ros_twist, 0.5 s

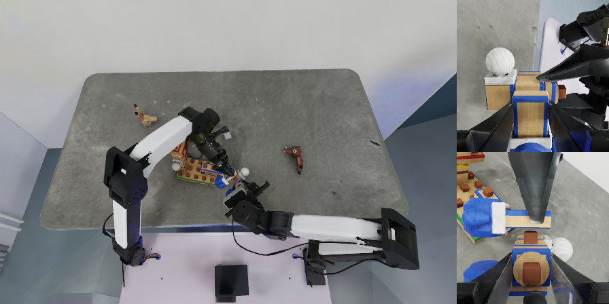R 210 -47 137, 83 29 -48, 50 -78 39, 31. L 247 -19 156, -47 -62 -63, -72 -14 68, 31. Camera -90 -9 918, 48 0 -88, 0 -100 0

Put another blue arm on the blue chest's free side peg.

right_twist: {linear: {x: 0.000, y: 0.000, z: 0.000}, angular: {x: 0.00, y: 0.00, z: 0.00}}
right_gripper: {position: 0.000}
left_twist: {linear: {x: -0.003, y: -0.004, z: -0.005}, angular: {x: 0.00, y: 0.00, z: 0.00}}
left_gripper: {position: 0.000}
